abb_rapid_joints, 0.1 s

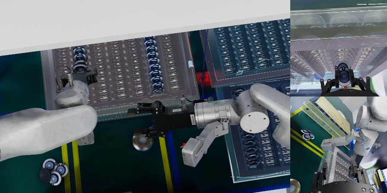R joints 20 50 -53 -110 -3 -25 28, 296 50 194, 5 97 -24, 68 14 72, 53. L joints -90 42 128 -109 53 7 -50, 464 188 87, 59 2 -81, -4 100 0, 22. Camera 170 49 1021, 22 -3 -98, -12 -99 0
T_ROB_R: MoveAbsJ [19.7,49.7,-53.2,-109.5,-3.4,-24.6,28.2], vmax, fine, tool0;
T_ROB_R: g_MoveTo 52.7;
T_ROB_L: MoveAbsJ [-90.2,42.1,127.8,-108.5,53.0,7.3,-50.3], vmax, fine, tool0;
T_ROB_L: g_MoveTo 22.1;

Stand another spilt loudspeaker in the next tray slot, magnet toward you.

T_ROB_R: g_MoveTo 52.8;
T_ROB_L: MoveAbsJ [-89.1,41.7,128.2,-108.3,54.1,8.8,-50.3], vmax, fine, tool0;
T_ROB_L: g_MoveTo 11.5;
